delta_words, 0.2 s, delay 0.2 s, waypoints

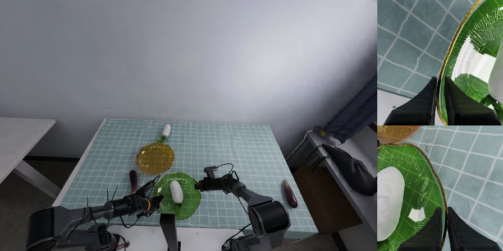R 78 850 374, -58 77 26, 80 46 39, 6. L -130 851 265, 26 93 26, 79 -36 50, 9. Camera 927, 2 71 70, 100 -3 0

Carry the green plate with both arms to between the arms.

R down 30 near 2 tipnear 1 tipright 1 close 6 L left 2 down 31 near 1 tipaway 0 close 9
